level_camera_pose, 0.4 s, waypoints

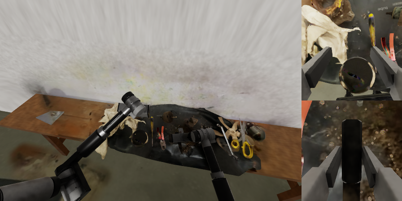R 183 756 460, -4 86 50, 100 -1 9, 23. L -78 604 511, 4 90 43, 100 1 -9, 48. Base. Camera 804, 0 68 73, 100 0 0
R546689365496586550600499509023 L481651378504590543600501491048 B500500500

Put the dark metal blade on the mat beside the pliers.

R544689366498586550600499506016 L481651378504590543600500491047
